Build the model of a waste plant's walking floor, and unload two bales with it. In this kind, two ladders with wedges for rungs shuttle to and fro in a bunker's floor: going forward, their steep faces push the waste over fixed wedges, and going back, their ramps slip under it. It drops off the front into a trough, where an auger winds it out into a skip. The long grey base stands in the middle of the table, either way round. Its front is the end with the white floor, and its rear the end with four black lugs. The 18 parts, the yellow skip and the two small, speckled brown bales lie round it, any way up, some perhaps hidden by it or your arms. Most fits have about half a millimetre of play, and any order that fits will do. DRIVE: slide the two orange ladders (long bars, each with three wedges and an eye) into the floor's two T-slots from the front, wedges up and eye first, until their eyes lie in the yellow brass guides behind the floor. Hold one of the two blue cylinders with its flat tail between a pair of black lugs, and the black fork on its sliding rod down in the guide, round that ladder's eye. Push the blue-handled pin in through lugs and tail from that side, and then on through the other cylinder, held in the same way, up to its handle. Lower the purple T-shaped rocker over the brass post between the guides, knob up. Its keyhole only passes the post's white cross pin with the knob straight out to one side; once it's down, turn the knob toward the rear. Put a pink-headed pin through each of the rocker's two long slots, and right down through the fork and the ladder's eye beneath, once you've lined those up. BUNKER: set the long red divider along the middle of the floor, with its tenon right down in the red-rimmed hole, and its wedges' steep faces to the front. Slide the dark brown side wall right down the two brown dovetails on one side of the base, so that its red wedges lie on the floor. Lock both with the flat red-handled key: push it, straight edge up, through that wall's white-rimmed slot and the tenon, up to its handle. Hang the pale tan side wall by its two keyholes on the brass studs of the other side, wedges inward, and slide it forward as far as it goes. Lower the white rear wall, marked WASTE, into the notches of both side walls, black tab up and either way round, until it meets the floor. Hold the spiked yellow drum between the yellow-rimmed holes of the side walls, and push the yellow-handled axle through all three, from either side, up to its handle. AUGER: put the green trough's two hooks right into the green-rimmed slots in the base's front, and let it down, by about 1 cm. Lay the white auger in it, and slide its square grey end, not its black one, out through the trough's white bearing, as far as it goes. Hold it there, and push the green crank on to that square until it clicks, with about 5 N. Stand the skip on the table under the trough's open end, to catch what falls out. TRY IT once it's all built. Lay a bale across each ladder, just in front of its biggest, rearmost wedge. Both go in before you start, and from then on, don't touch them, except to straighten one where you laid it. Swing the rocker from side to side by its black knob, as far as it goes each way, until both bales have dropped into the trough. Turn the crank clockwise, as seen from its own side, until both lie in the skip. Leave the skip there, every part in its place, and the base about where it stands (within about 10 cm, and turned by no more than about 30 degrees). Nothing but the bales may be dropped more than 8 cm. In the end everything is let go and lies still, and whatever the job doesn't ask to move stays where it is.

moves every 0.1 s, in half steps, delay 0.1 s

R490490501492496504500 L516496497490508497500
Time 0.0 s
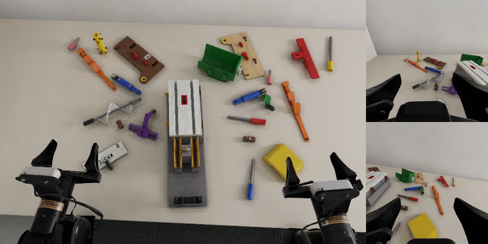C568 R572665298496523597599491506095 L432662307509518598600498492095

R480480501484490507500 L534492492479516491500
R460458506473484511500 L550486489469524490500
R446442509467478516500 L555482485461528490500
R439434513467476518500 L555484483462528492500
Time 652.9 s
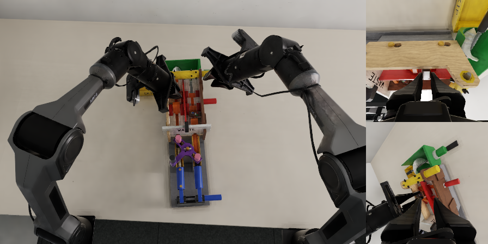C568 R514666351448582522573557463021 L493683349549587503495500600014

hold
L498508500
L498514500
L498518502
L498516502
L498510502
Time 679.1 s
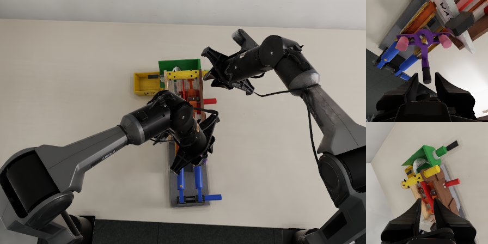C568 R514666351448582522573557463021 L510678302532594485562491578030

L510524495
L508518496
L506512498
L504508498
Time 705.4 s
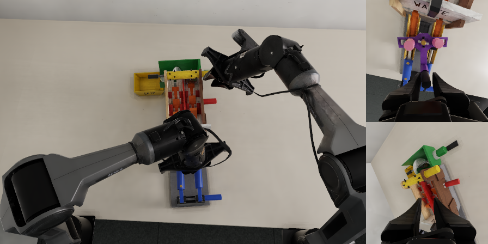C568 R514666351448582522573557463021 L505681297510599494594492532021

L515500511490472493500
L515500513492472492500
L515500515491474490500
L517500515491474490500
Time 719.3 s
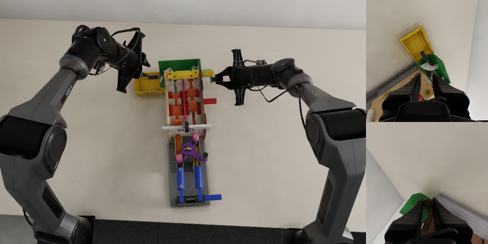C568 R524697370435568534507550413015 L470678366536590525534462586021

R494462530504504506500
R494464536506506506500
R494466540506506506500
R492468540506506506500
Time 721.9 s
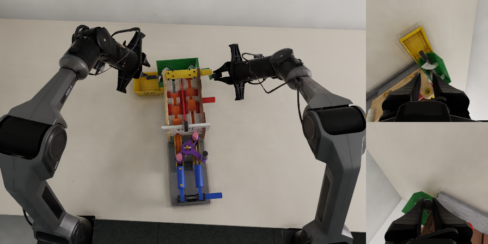C568 R523696372433568528511547412015 L470678366536590525534462586021

R502508506510514501500
R502506506510512501500
R502508506508508502500
R502510506506506500500
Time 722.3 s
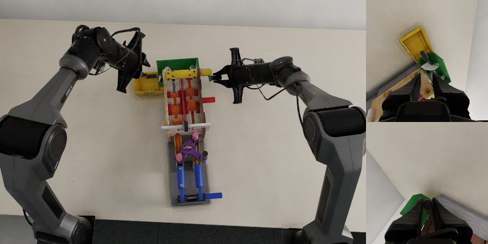C568 R523698372433566534506550413015 L470678366536590525534462586021

R503510510
R503512512
R503514516
R503516518
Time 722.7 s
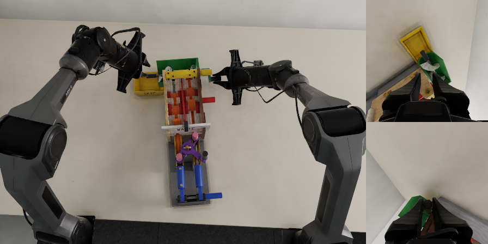C568 R523700372434566535505551414015 L470678366536590525534462586021

R501510516
R503506520
R503504522
R503504524
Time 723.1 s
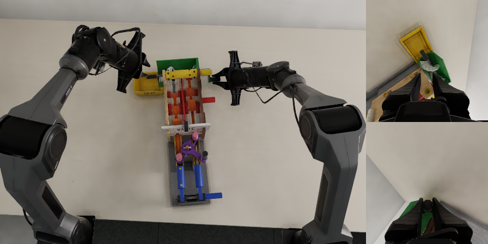C568 R522703373434566536505551414015 L470678366536590525534462586021

R503502524
R503498520
R505496514
R505494510
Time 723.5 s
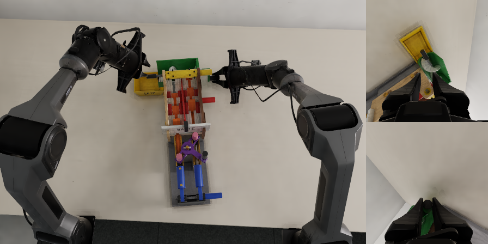C568 R522704375434566536505552414015 L470678366536590525534462586021

R505494510
R505494510
R505494510
R504494508
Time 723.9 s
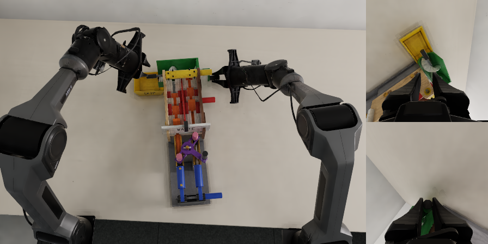C568 R522704376434566536505552415015 L470678366536590525534462586021

R504496506
R504496504
R504496504
R504498504
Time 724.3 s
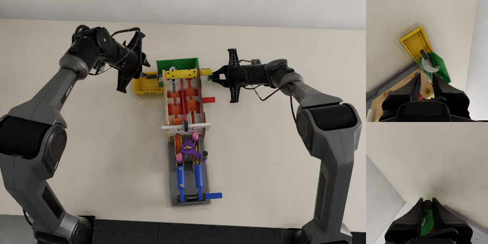C568 R522704376435566536505552415015 L470678366536590525534462586021

R502498504
hold
hold
hold
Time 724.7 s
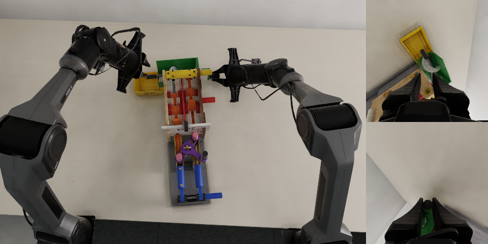C568 R522703377435566537505552415015 L470678366536590525534462586021

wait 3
R500500498
R496500496
R497496490
R499494482
R499488478
R499484478
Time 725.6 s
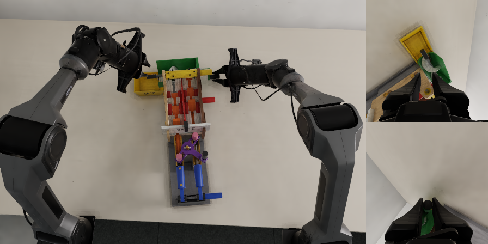C568 R522703376435566537504551414015 L470678366536590525534462586021

R497480480
R497476482
R497474486
R495470490
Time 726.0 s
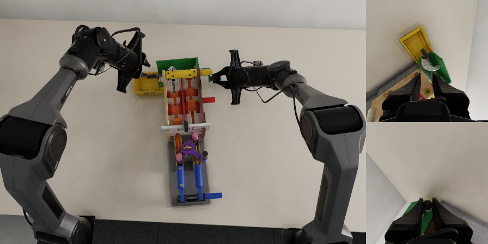C568 R523701373435566537503551414015 L470678366536590525534462586021

R496468494
R496466496
R496468498
R496472500
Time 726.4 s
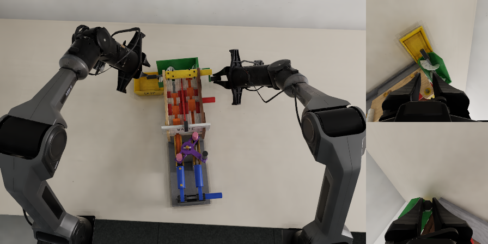C568 R523699372435567536505550414015 L470678366536590525534462586021

R494476502
R494478502
R496478502
R496478502
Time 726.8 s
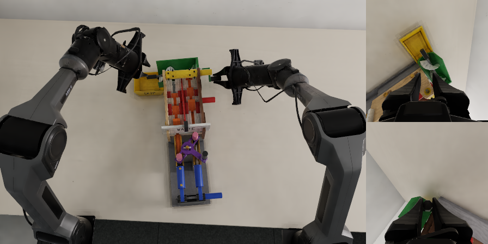C568 R523699372435567535505550414015 L470678366536590525534462586021

R496480504
R496484504
R496488504
R496494504
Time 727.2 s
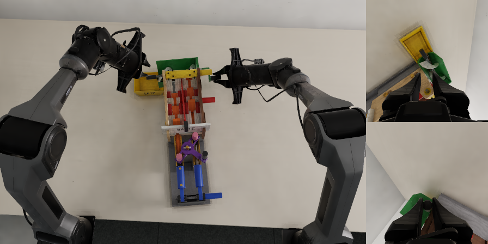C568 R522697372434567535506551414015 L470678366536590525534462586020

R496498504
R496498504
R496498502
R498498502
R498500502
R498498502
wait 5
R498494504
R498488506
R499484510
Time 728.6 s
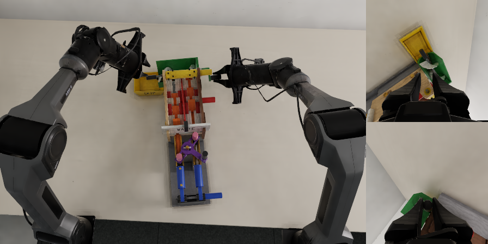C568 R522696372434567536505551414015 L470678366536590525534462586020

R499480514
R497478516
R497478518
R501486514
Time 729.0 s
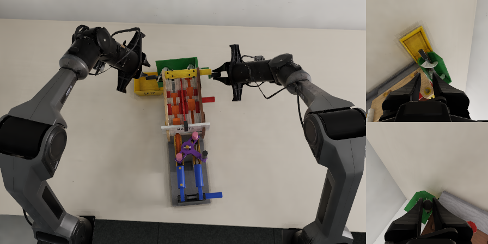C568 R522693374434566536504551414015 L470678366536590525534462586020

R502506500
R503520486496494496500
R503520486496494496500
R503522486496494496500
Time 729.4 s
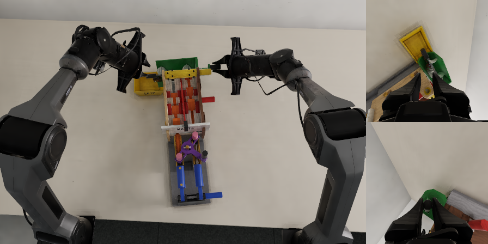C568 R522690377434564540501553415015 L470678366536590525534462586020

R503522486496494496500
R503520486496494496500
R503520488496494496500
R503518488496496498500
R503516490
R504514492
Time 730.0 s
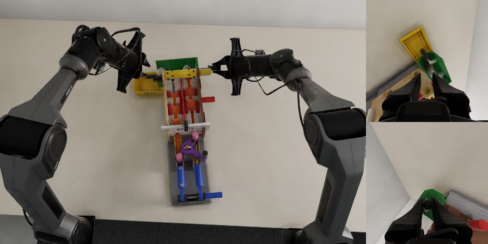C568 R522690376434565539503553416015 L470678366536590525534462586020

R504512494
R502510496
R502506498
R502506498
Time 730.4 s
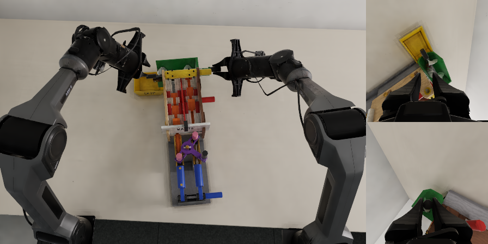C568 R522691375434565538503553415015 L470678366536590525534462586020

R500504498
hold
hold
R500498506
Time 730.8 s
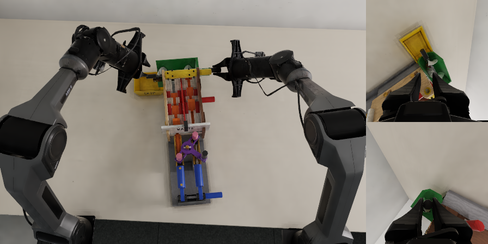C568 R522692375434565537503552415015 L470678366536590525534462586020

R499494512
R499492518
R499492522
R499492518
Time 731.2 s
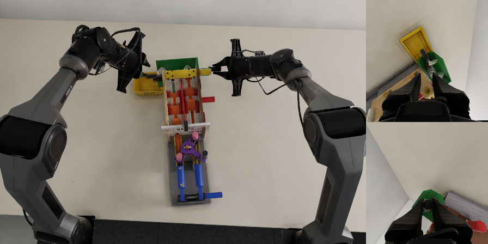C568 R522692376434565537503552414015 L470678366536590525534462586020

R497494518
R497494520
R497494516
R499494510
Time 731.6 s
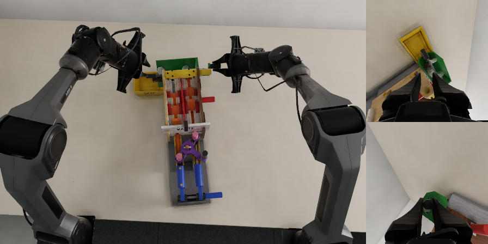C568 R522692379434565537503552414015 L470678366536590525534462586020

R498494504
R498494504
R498494504
R498494504
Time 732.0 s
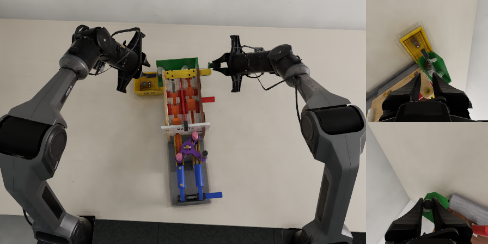C568 R522692379434566537503551414015 L470678366536590525534462586020

R498494502
R498494502
R498494502
R498496502
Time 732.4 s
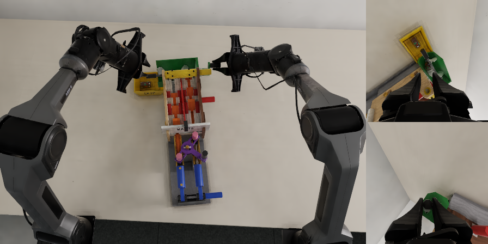C568 R522692380434566537503552414015 L470678366536590525534462586020

R498496502
R498496502
R498496500
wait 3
R496498506
R495500512
R495504518
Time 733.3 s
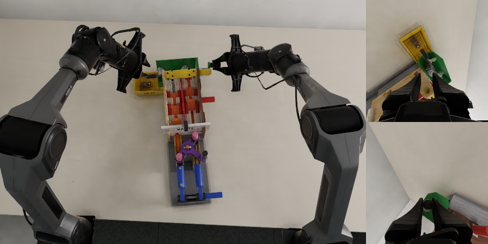C568 R522692380434566537503552414015 L470678366536590525534462586020

R495506522
R495510520
R495512520
R497508514
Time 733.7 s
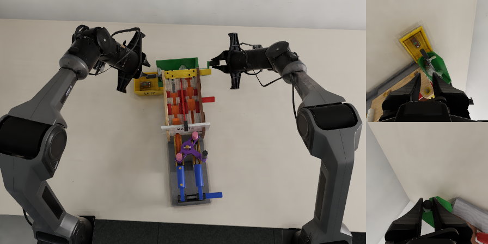C568 R522694383434566537504552414015 L470678366536590525534462586020

R497508512
R497508510
R499512510
R499514510
